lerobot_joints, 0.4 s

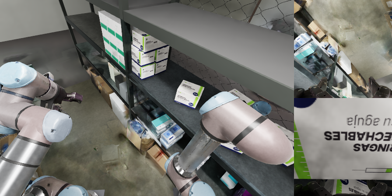R joints 29 -77 117 -153 -76 -28, 460 -696 140, 41 -23 -88, 49 87 0, 88. L joints 72 -127 112 -103 -82 -16, 371 333 424, 49 -1 -87, -1 100 -2, 87. Camera -96 -9 931, 70 -5 -72, -3 -100 3
{"right_j1.pos": 28.7, "right_j2.pos": -77.3, "right_j3.pos": 116.8, "right_j4.pos": -153.2, "right_j5.pos": -75.8, "right_j6.pos": -28.1, "right_grip.pos": 100, "left_j1.pos": 72.1, "left_j2.pos": -127.0, "left_j3.pos": 112.0, "left_j4.pos": -102.6, "left_j5.pos": -82.1, "left_j6.pos": -16.2, "left_grip.pos": 100}

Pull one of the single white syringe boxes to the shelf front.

{"right_j1.pos": 26.7, "right_j2.pos": -80.4, "right_j3.pos": 121.1, "right_j4.pos": -155.9, "right_j5.pos": -78.8, "right_j6.pos": -22.1, "right_grip.pos": 100, "left_j1.pos": 72.1, "left_j2.pos": -127.0, "left_j3.pos": 112.0, "left_j4.pos": -102.6, "left_j5.pos": -82.1, "left_j6.pos": -16.2, "left_grip.pos": 100}
